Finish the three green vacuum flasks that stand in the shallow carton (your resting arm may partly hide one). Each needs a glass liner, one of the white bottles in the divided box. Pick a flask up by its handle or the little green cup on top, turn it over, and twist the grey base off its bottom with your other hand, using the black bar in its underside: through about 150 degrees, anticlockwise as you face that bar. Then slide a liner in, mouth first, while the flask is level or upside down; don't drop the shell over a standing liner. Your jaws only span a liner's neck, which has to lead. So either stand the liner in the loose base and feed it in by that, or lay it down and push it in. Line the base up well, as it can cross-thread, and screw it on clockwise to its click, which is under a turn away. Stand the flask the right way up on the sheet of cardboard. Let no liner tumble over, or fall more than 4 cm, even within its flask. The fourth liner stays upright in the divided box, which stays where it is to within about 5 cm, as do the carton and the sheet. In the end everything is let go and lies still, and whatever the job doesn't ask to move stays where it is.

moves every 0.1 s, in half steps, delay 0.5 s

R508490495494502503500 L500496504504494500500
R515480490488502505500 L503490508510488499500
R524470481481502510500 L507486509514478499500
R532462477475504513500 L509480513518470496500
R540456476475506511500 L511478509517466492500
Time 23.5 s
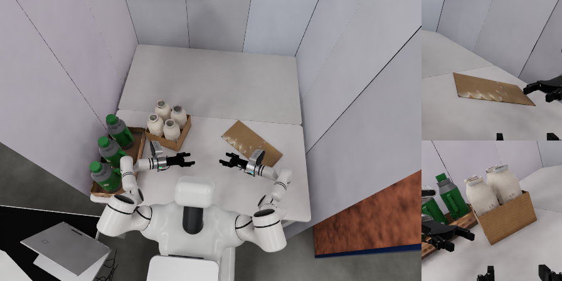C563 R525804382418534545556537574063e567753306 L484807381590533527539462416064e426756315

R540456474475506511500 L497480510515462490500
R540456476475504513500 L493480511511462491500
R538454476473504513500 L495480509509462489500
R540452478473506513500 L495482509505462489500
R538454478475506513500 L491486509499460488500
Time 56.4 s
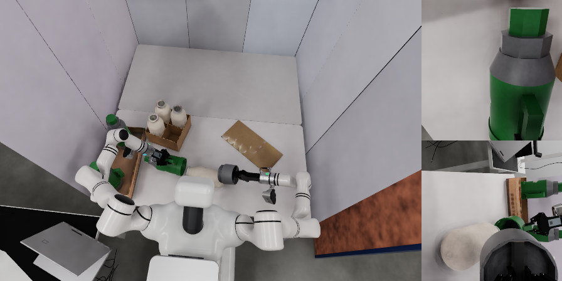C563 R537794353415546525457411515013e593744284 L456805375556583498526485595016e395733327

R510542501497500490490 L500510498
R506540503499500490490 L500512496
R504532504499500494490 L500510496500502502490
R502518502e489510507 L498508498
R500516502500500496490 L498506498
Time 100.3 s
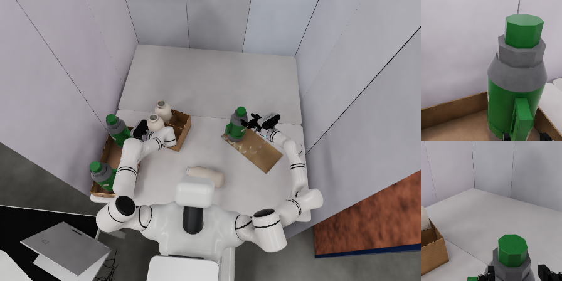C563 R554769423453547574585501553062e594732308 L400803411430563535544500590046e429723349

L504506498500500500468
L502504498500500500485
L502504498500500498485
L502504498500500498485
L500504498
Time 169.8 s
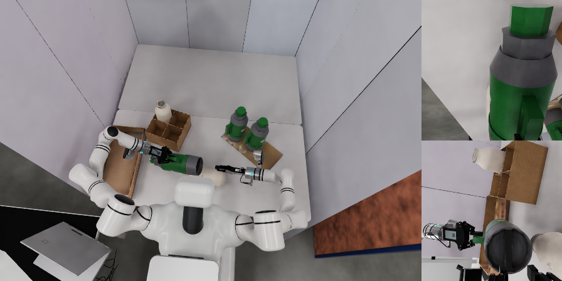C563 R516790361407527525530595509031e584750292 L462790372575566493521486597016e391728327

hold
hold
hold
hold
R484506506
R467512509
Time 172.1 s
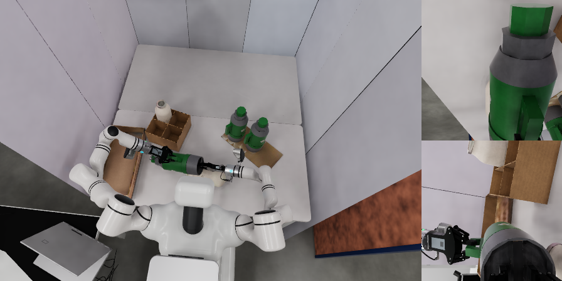C563 R492796367407527525530595508031e572754297 L463789373576565493521485597016e391728327

R502502502500500498488
R502502502500500498488
R502502502500500500488
hold
hold
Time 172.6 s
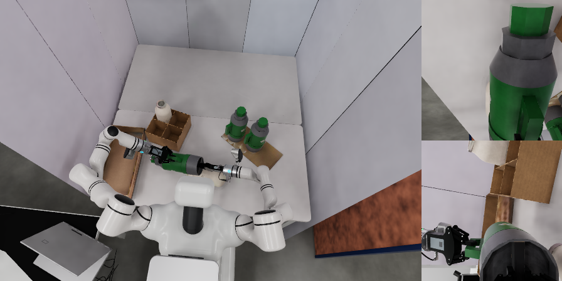C563 R491797367407527525530595508013e572754297 L463789372576565493521485597016e391728327

R502500500539488488490
R502500500578476478490 L498502500
R502500498590474475490
R500502498588474477490 L496502500
R500502498586474477490
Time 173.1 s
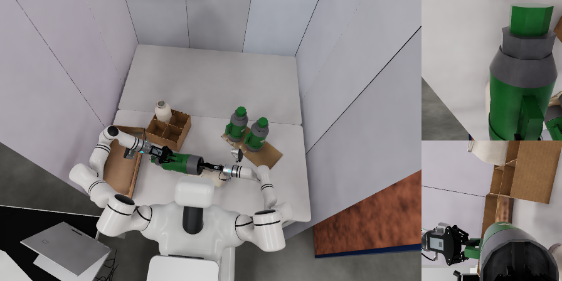C563 R491797368407527525530595508013e572754298 L463789373576565493521485597016e391728327

R500502498586474477490
R502500498588474477490 L496502500
R500500498586474477490
R500500498588474475490
R500500498588474475490
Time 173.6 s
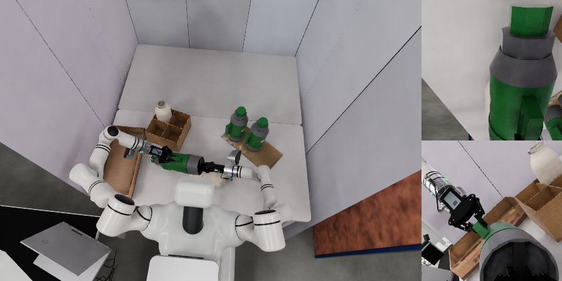C563 R491797368407527525537556575013e571754297 L463789373576565493521485597016e391728327

R502500498588474477490 L498500500
R502500498588474477490
R500500498586474477490 L498500500
R500500498586474477490 L498500500
R500498498588474477490 L498500500
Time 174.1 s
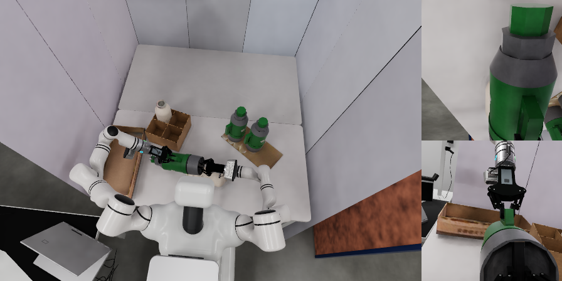C563 R492797367407528525517471594013e570755297 L462789373576565493521485597016e391728327

R500498498588474477490e506498501 L498500500
R500500498547486487490e508496503
R502498502508498499490
hold
hold
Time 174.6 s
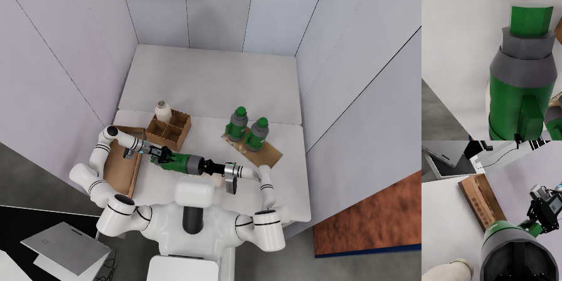C563 R492797367407528525483409539013e569755297 L462789373576565493521485597016e391728327

hold
hold
R512496497 L496502502
R523492494 L494502503
R545488487500500498490 L486504503
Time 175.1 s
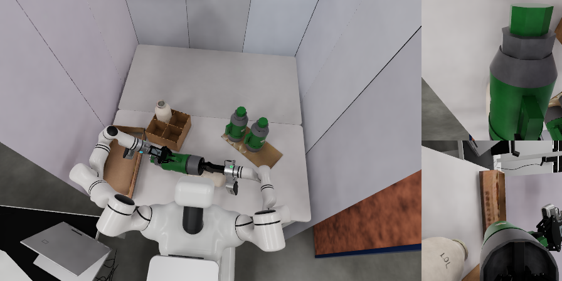C563 R492797367407528525474404509013e570755297 L462789373576565493521485597016e391728327

R563484484 L480506504500500504490
R572486481499500494490 L474512505501500508490
R572488481497500490490 L472516505503502510490
R570488481497500492490 L472520505501502512490
R570492481499500492490 L482528502501500514490
R570494481497500490490 L492534501503500514490
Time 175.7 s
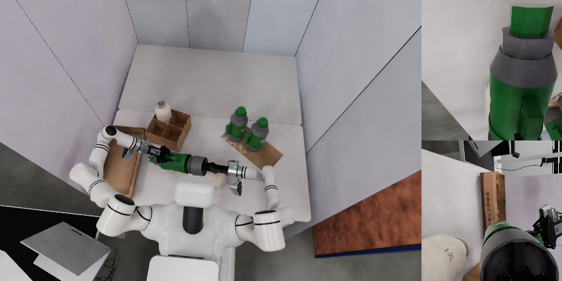C563 R498795366407528525473404509013e574754295 L460790374576565494521485597016e391727327

R572494481497500490490 L494538499503500514490
R545494487499500494490 L496526498501500508490
R545498487497500492490 L504526496501500506490
R557500482497500490490 L506534495501500508490
R572502481497500488490 L507538493503502508490
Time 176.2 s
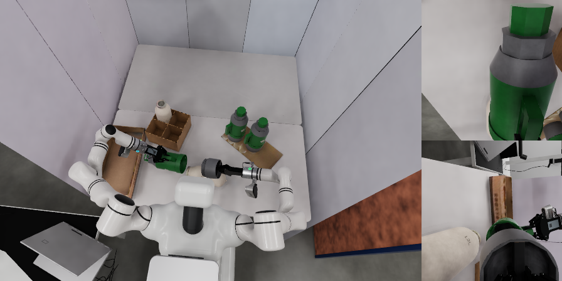C563 R516792361410535524467406511013e584750290 L455794375569572495523485596016e391726328

R543500486497500494490 L506524495
R543508488497500492490 L506518495500500504490
R557516482497500488490 L506520495
R563518484497500486490 L505520493500500504490
R557530484494500484490 L505524493501500506490
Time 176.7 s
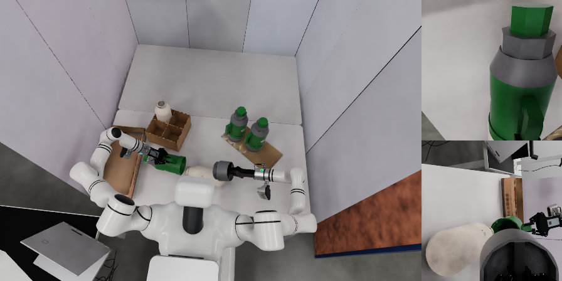C563 R531792357413543524459410513013e591745288 L454802375563577497524484596016e391727328

R551544487494500482490 L508528495501500506490
R529530491497500488490 L506520495e512516497
R512530497497500492490 L504512496
R506540497497498492490 L503510494
R502542498497498492490 L501510494498500502490
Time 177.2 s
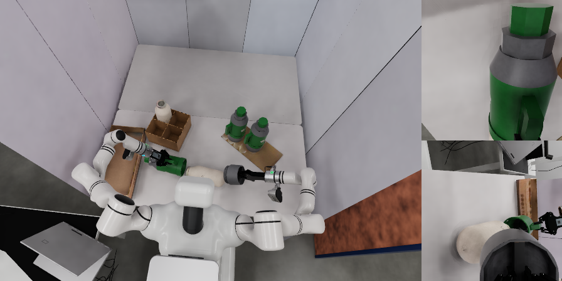C563 R544796354417552522451414515013e596741287 L456806375561579498524484596016e392729327

R498532498497500494490 L502510496
R498518498 L502508496
R496516498500500498490 L502506498
R494518499 L502504496
R492516499500498498490 L502504496
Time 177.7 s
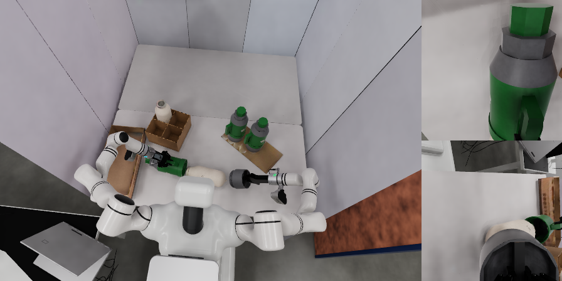C563 R551805352423561521442421518013e596740288 L457809375559581498524484596016e394731327

R494514499 L502504498
R494512501498500498490 L500506498
R494514499 L500504496
R492514501500498498490 L500504496
R494510501 L500504498
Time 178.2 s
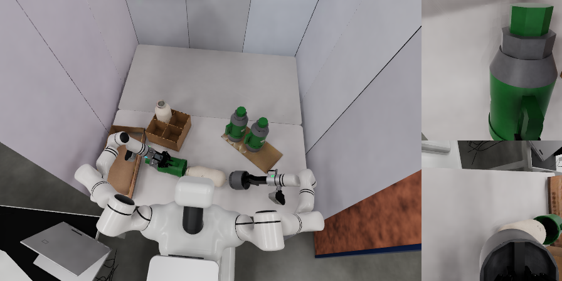C563 R551811352425563520439423518013e595741289 L457810375559581498524484596016e394732327

R496502498 L498504498
R496500498 L498504498
R496500498 L498504498
R496500498 L498504498
R496500498 L498504496
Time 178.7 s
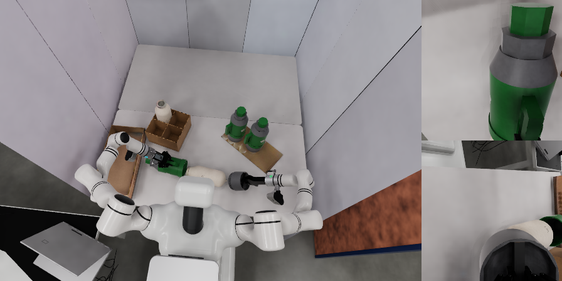C563 R550814352427565520438424519013e594742290 L457810375559581498524484596016e394732327

L498504496
L498504498
L498504498
L498504498
R498500500 L500502496
R496500502 L502500496
R492502505 L511496493
R486500505 L521494492
R481498508 L535496490
R479500506 L545498489
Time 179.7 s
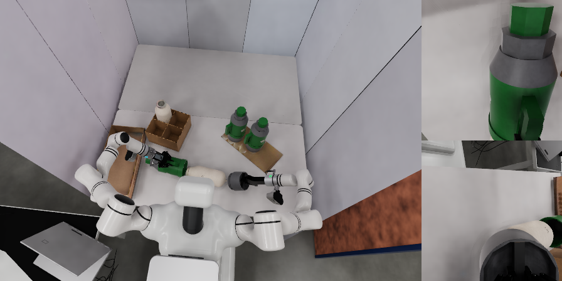C563 R549814352427565519438424519013e594742290 L457810375559581498524484596016e394732327

R480500504 L539500490
R480500504 L525502493
R481502506 L514502499
R477500506 L508504499
R469500507 L502504500
